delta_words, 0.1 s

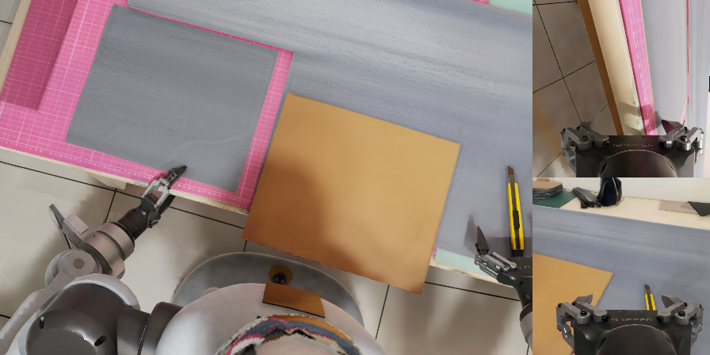R 416 1077 100, -2 59 81, 100 0 2, 102. L -174 1247 207, 54 51 68, 31 -86 40, 98. Camera 1211, 0 99 17, 100 0 0

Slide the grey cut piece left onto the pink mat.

L left 8 down 9 near 4 tipnear 1 tipleft 1 close 2
